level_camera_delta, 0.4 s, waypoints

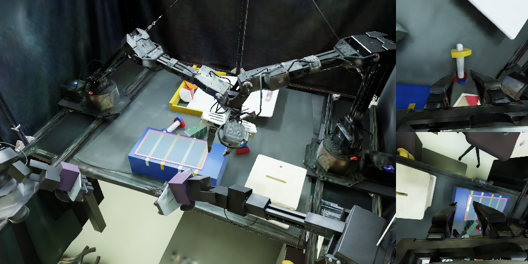R 54 625 587, -28 94 -21, -96 -27 9, 40. L 145 742 772, 32 94 13, 93 -34 18, 36. Camera 800, 0 68 73, 100 0 0

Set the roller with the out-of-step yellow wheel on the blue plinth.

R500500500500500500499 L503527505502500502499
